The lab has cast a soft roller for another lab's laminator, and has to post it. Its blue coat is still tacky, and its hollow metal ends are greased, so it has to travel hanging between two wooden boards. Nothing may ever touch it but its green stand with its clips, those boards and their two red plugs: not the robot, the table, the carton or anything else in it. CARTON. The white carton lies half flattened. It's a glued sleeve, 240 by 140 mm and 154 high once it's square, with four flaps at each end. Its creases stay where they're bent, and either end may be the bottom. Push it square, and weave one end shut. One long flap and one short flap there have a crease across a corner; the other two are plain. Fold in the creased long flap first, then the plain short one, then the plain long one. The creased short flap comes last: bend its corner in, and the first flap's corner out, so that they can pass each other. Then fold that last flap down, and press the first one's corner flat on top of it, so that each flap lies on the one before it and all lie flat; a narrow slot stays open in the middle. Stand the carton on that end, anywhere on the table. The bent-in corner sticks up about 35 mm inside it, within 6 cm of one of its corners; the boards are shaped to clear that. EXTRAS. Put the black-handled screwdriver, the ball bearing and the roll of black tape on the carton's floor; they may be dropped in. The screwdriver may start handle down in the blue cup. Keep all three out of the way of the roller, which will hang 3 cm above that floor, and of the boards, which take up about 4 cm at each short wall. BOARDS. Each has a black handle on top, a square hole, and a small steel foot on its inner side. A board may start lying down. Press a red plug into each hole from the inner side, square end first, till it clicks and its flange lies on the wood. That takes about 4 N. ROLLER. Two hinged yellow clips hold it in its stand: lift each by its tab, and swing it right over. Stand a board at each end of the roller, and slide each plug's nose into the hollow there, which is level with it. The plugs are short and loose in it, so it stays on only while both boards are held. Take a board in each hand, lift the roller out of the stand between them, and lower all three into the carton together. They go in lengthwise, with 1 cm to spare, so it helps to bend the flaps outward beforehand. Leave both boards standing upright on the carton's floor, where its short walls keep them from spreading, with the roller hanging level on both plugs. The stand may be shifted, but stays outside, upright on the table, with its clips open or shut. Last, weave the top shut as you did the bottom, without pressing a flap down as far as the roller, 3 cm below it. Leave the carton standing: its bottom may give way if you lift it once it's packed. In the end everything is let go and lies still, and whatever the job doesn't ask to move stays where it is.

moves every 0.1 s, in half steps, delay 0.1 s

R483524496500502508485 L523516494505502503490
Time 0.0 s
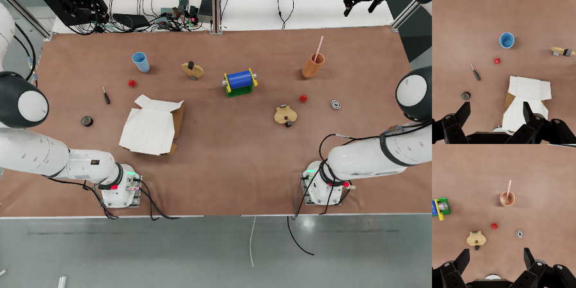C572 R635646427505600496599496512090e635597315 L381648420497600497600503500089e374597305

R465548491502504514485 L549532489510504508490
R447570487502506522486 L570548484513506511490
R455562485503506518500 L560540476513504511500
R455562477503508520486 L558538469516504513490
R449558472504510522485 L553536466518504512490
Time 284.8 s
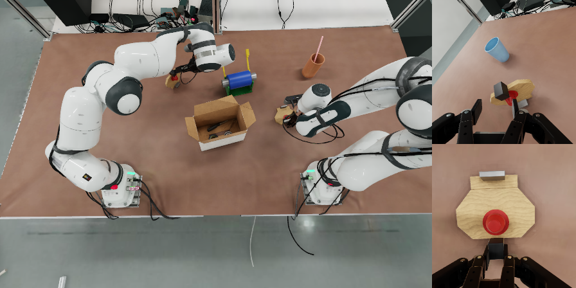C572 R603760360500600500598500519025e630596309 L446725426423560521559556558056e417636342

hold
hold
hold
R501476498494502500490
R501450498487502499490
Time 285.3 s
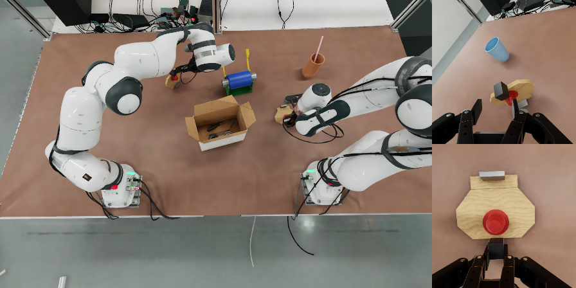C572 R604760361500600500598500519025e630596308 L446725426423560521559556558056e417636342

R499440496475502498490
R501432496464504497490
R498432499460504498490
R494436500456504499490
R492442500456504497490
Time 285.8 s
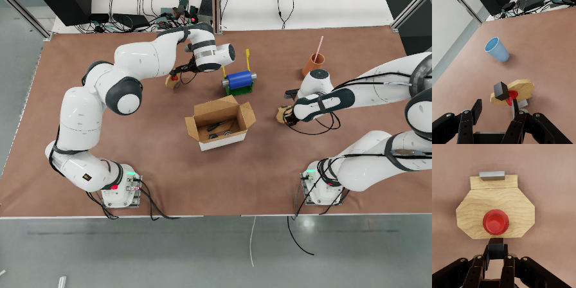C572 R604751360503598479599500517025e633596307 L446725426423560521559556558056e417636342

R494448500453502495490
R499456502453502494490
R501462506452502492490
R502466510450502490490
R503466514449502488490
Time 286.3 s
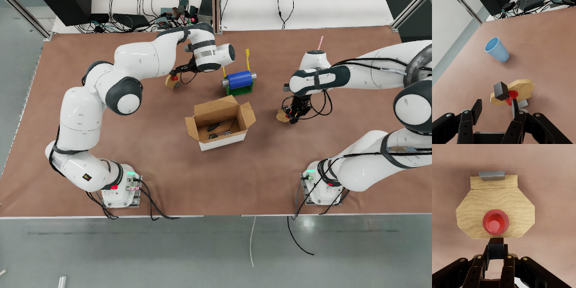C572 R603742359503587451599504515025e627598313 L446725426423560521559556558056e417636342

R504466517449502488490
R505466521449504488490
R508466523448504491490
R508464525448506491490
R509464529448506491490
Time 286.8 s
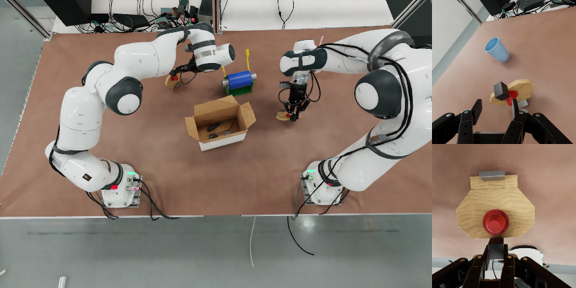C572 R601736361507569428599504513025e614606327 L446725426423560521559556558056e417636342

R506464530448506491490
R502466532446504491490
R500466533446504491490
R501468535446504491490
R501468537446506491490
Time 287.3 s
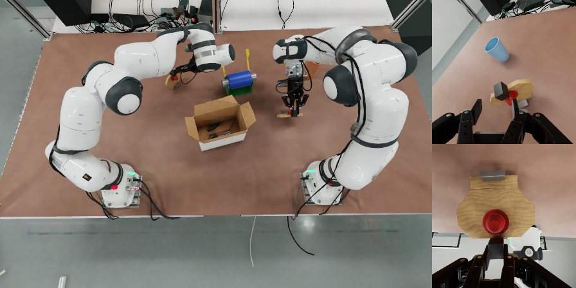C572 R601731365507544410600503509025e605621343 L446725426423560521559556558056e417636342

R502466539446506491490
R502464541446506491490
R503464543446506491490
R503464543446506491490e532624583
R505478536461504492490e533600564
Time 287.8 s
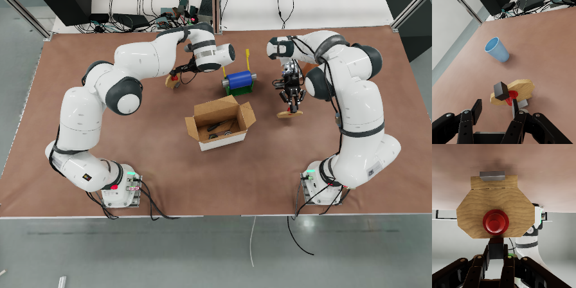C572 R599727370506514401600503506025e603640357 L446725426423560521559556558056e417636342

R507490529473504492490
R506494523485504491490
R505490519489504490490
R504486515491504490490
R503482514491504490490
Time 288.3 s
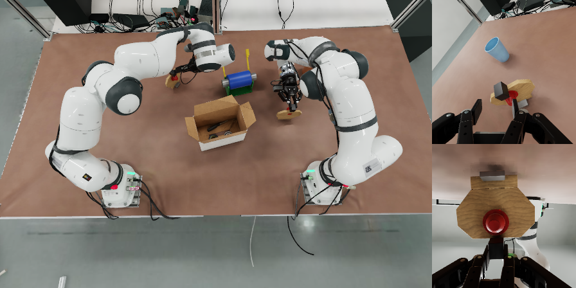C572 R599730373505504400600504506025e604652363 L446725426423560521559556558056e417636342

R505480511491504490490
R506478509493504489490
R508476508493504489490
R508474506493504489490
R508474506493504489490
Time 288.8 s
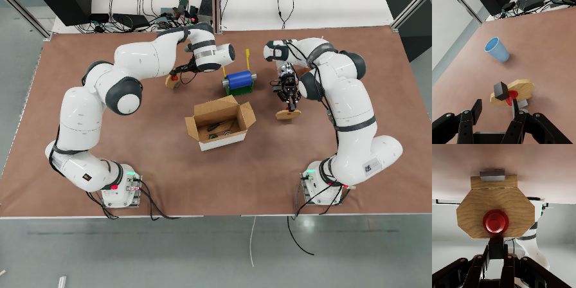C572 R599731373506503400600504506025e604654364 L446725426423560521559556558056e417636342

R508474506494504491490
R508474506494504491490
R508474506494504491490
R510474506493504489490
R510474506493504489490
R510478506496504491490
R507482504496502493490
R507484502496502493490
R505484503496502493490
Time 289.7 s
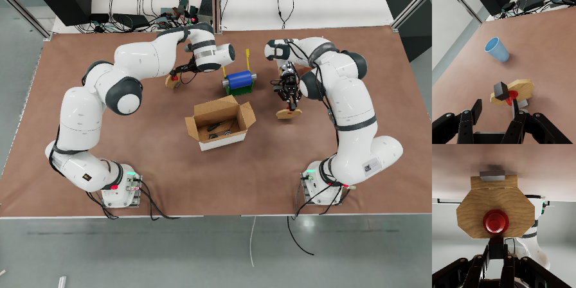C572 R599730374505502400600503505025e605654364 L446725426423560521559556558056e417636342

R505484503496502493490
R507484502496502493490
R507484502496502493490
R507484502496502493490
R507484502496502493490
R507484502496502493490
R505486503498502492490
R505488503
R504492501
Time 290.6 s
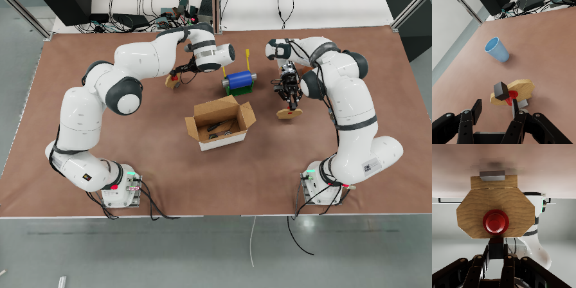C572 R600728374503500400600500503025e606654365 L446725426423560521559556558056e417636342

R502494500
R500494498
R500494498
R500494498
R500494498
R501496498
R501496498
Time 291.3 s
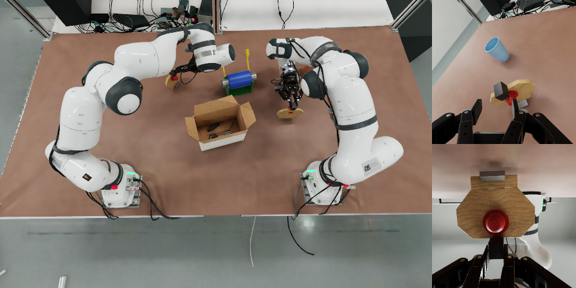C572 R600728374503500400600500503025e607654365 L446725426423560521559556558056e417636342

R502496500
R502496500
R502496500
R502504501498498500490
R502512501
R503516503496498501490
R503522503
R505526505
R505526505
R505526505
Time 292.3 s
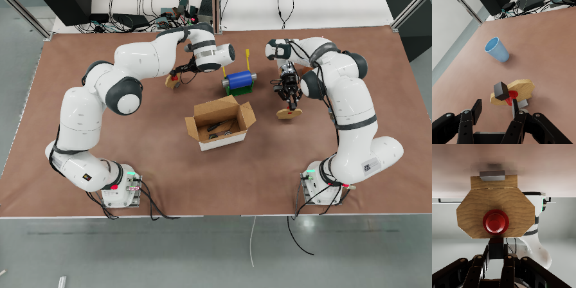C572 R599730374504499400600500504025e607656365 L446725426423560521559556558056e417636342

R505526505
R503522505
R503518503
R503514503
R503514503498500500530
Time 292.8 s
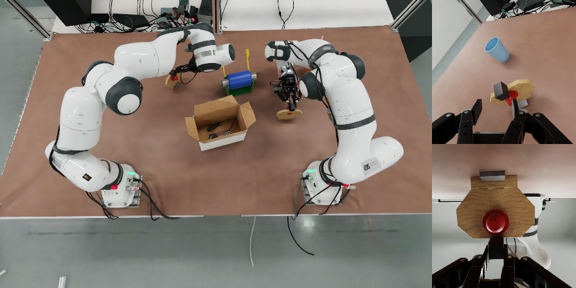C572 R599732375504498400600500504025e607658366 L446725426423560521559556558056e417636342

R503514503498500500530
R503514503498500500530
R503516503498500500521
R502518501500500500508
R502516501
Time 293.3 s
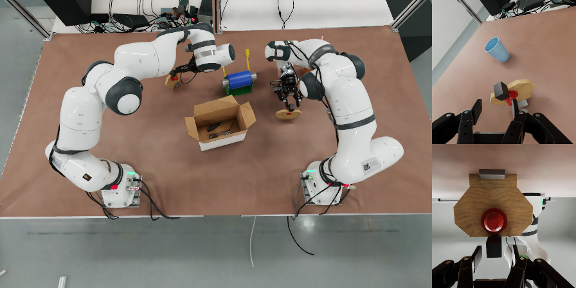C572 R600732375504498400600500504055e607659366 L446725426423560521559556558056e417636342

R500514502
R500512502
R500512502
R500512502
R500512502
R500512502
R500512502
R500510500
R500510500
R500510500
R500510500
R500508502
R500508502
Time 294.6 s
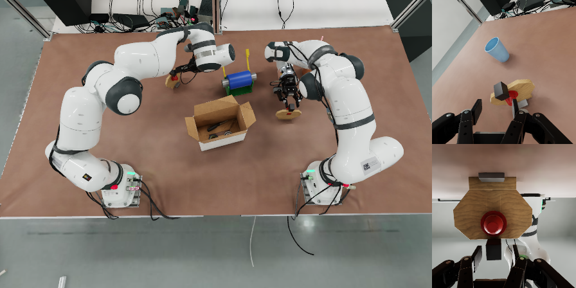C572 R600733375504497400600500504055e607660367 L446725426423560521559556558056e417636342

R500506502
R500504500
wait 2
R497502530502500501500 L498498500487508499500
R497502561503500505500 L496496501477516498500
R496502565 L496494501474518496500
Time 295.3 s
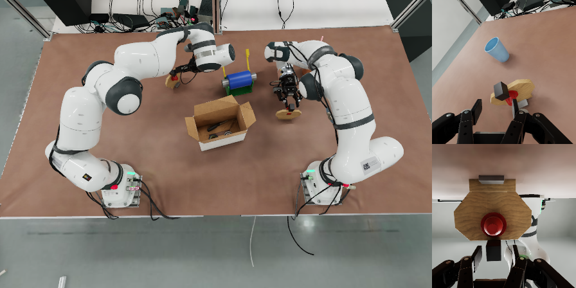C572 R600733377504498400600500504055e608662367 L446725427423560521560558555056e417635342

R498502556509498518500 L496494501467522494500
R498504540516496531500 L496494499459524492500
R496498524521494542500 L497496497454528491500
R498492515525490549500 L497498495451530488500
R500486506528486553500 L498500492451532486500
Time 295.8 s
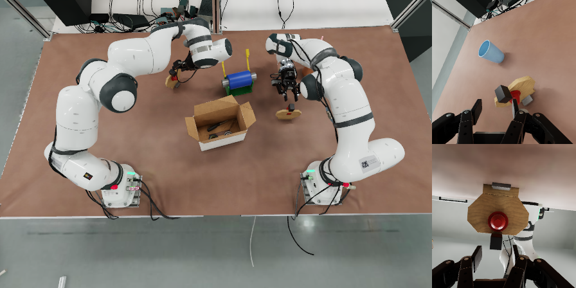C572 R599734386504507400598516505055e611664369 L445723428426565519567567532056e413632342

R503480495528484553500 L498498490451532486500
R506476484528482553500 L498496490451532486500
R508476475528482551500 L499496490451534488500
R509476469528480551500 L501498489453536485500
R509476465526476551500 L501500489455536485500
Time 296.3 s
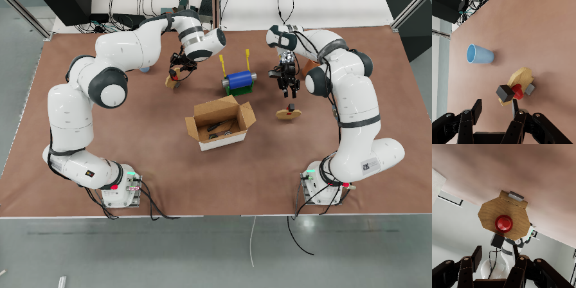C572 R598731389507526404588544518055e611651365 L443721429433573515573568497056e407629343

R511478462526474551500 L501498489455538485500
R512480460525472549500 L499496490457538484500
R514482459527470547500 L500496492459538484500
R514484459527468547500 L500494492458540482500
R515484461527466547500 L500494492460540481500
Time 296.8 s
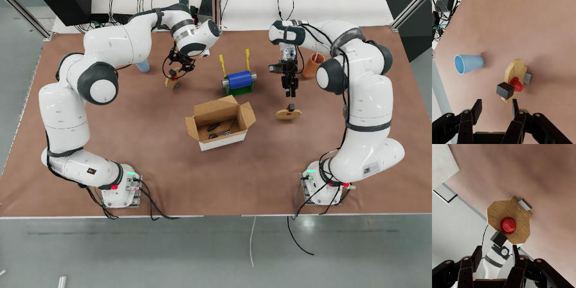C572 R598729387508543410568563537055e613634358 L442721429441580511572559464056e402625343

R515484461527464547500 L500494492460542481500
R517484461527462547500 L502494491462542481500
R517484461528460544500 L502492491464544480500
R517486461527460542500 L502492491466544480500
R517486463527458542500 L502492491466544480500
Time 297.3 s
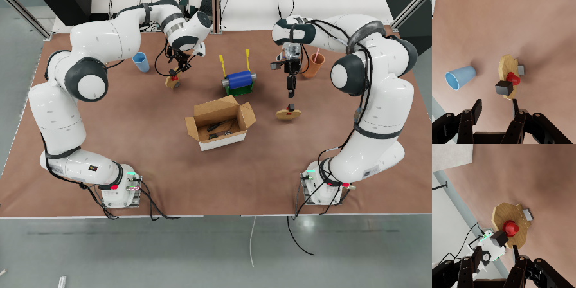C572 R597726386509559420541571557055e616620348 L441719429450586508562542434056e396622343

R517486463527456541500 L500490492468544481500
R519486462527456541500 L500490494468546481500
R519488462528454538500 L502490493470546479500
R520488464528452538500 L503488495472548478500
R518488464528450536500 L503488495474548478500
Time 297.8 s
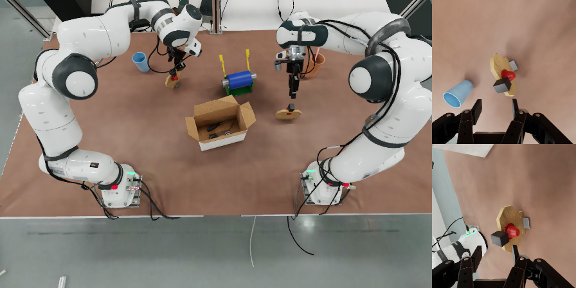C572 R597724384510573432510567573055e620609336 L439718429459591505543524413056e390619342

R518488464528450536500 L501486496474548478500
R518488464529448534500 L500486494476548477500
R518488466529448532500 L501484496478548479500
R518488464528446530500 L501484496480548478500
R518488464530446527500 L501484496480550478500
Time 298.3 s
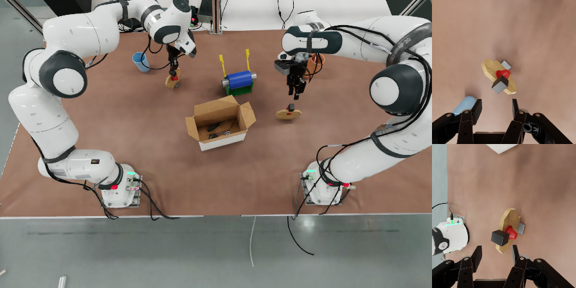C572 R597721383509584447477554581055e624601322 L438717430469595503515508401056e384616341

R516490467530444527500 L503484497482550478500
R516490467529444526500 L501482498484550477500
R516490467529442524500 L502482500485550475500e472480480
R514490467530442521500 L502480500486550477500
R514490467530440521500 L500478500488552476500
